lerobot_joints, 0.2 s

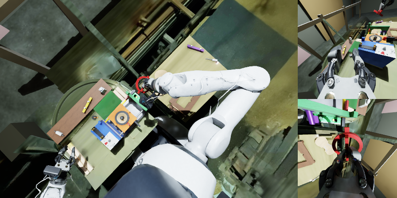R joints -125 1 125 -137 -52 -39 48, 357 -265 296, 47 20 -86, 86 14 50, 8. L joints 12 -13 22 -90 47 -25 51, 419 271 300, 49 -87 -9, -87 -47 -16, 31. Camera 231 -151 1132, 7 -8 -99, -73 -68 0
{"right_j1.pos": -124.9, "right_j2.pos": 0.5, "right_j3.pos": 125.3, "right_j4.pos": -137.3, "right_j5.pos": -51.9, "right_j6.pos": -39.1, "right_j7.pos": 48.0, "right_grip.pos": 7, "left_j1.pos": 11.7, "left_j2.pos": -12.7, "left_j3.pos": 21.8, "left_j4.pos": -89.6, "left_j5.pos": 46.8, "left_j6.pos": -24.8, "left_j7.pos": 51.2, "left_grip.pos": 25}

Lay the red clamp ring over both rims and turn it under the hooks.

{"right_j1.pos": -125.5, "right_j2.pos": 15.1, "right_j3.pos": 126.0, "right_j4.pos": -134.3, "right_j5.pos": -43.3, "right_j6.pos": -33.2, "right_j7.pos": 47.8, "right_grip.pos": 1, "left_j1.pos": 11.7, "left_j2.pos": -12.7, "left_j3.pos": 21.8, "left_j4.pos": -89.6, "left_j5.pos": 46.8, "left_j6.pos": -24.8, "left_j7.pos": 51.2, "left_grip.pos": 25}
